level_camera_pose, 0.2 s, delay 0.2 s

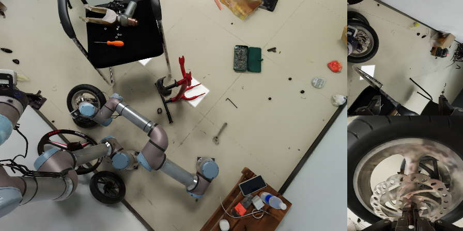R -712 1097 323, -59 74 31, 7 43 -90, 10. L -579 531 233, -45 62 65, -61 -74 28, 88. Camera 1334, -4 98 21, 100 4 0
R322774331441574531507543410010 L355633308455562565439426528088

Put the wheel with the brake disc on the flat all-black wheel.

R315782330439572535503546411000
